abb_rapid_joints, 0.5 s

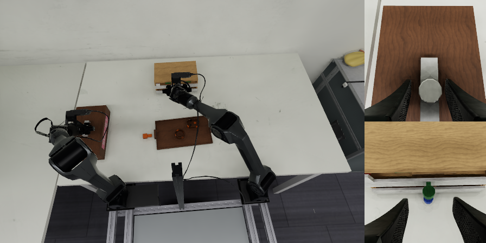R joints 41 136 -116 -41 46 63, 508 27 102, 70 1 -72, 2 -100 0, 55. L joints 44 92 -48 -47 34 80, 305 481 91, 55 1 -83, 2 -100 1, 43. Camera -171 18 954, 49 -1 -87, -5 -100 -1
T_ROB_R: MoveAbsJ [40.8,135.6,-116.2,-40.9,46.1,63.1], vmax, fine, tool0;
T_ROB_R: g_MoveTo 55.1;
T_ROB_L: MoveAbsJ [43.8,91.7,-47.7,-46.5,34.0,79.5], vmax, fine, tool0;
T_ROB_L: g_MoveTo 42.8;

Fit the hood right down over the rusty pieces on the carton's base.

T_ROB_R: MoveAbsJ [41.0,135.5,-116.4,-39.8,46.9,62.4], vmax, fine, tool0;
T_ROB_R: g_MoveTo 55.8;
T_ROB_L: MoveAbsJ [43.7,91.7,-47.4,-46.7,33.9,79.8], vmax, fine, tool0;
T_ROB_L: g_MoveTo 41.9;
